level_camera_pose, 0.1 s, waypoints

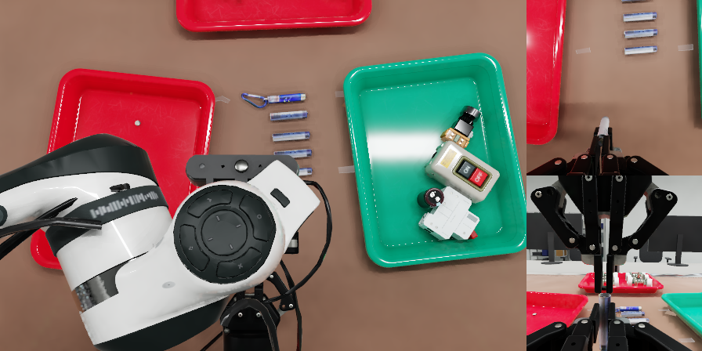R -33 746 -2, 0 0 100, 100 -1 0, 13. L -34 708 5, 0 100 0, 100 0 1, 8. Camera 865, -2 99 14, 100 2 0
R492686249500500600600499500013 L492677251500600500600500501008

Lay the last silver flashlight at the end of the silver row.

R492687249499500600600500501000 L492677251501600500600499500021
